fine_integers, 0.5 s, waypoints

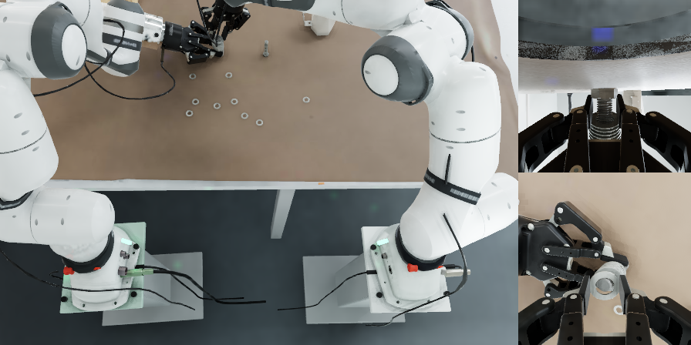R 562 103 75, -11 33 -94, 31 -89 -34, 35. L 560 106 21, 2 -92 -39, 100 1 3, 31. Camera -219 6 985, 37 -2 -93, 0 -100 2
56210,10259,7508,-27547,-4679,757,3453,55961,10607,2059,15003,14781,-9586,3060

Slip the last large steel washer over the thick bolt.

56432,10599,6479,-27481,-4638,915,21,55692,11091,1380,15349,15085,-9718,3
